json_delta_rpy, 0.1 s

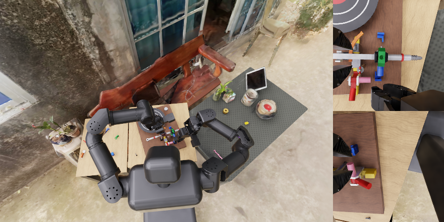R 303 -107 135, -12 46 -88, -22 85 47, 22. L 358 -18 180, 6 -25 -97, -97 -25 1, 26. Camera -93 -20 1300, 49 -3 -87, -9 -100 -2

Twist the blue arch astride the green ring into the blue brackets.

{"right": {"position": {"x": 0.6, "y": 0.5, "z": 0.4}}, "left": {"position": {"x": -4.3, "y": -6.8, "z": 2.6}, "rotation": {"roll": -2.4, "pitch": 0.9, "yaw": 0.9}, "grip": 0.27}}
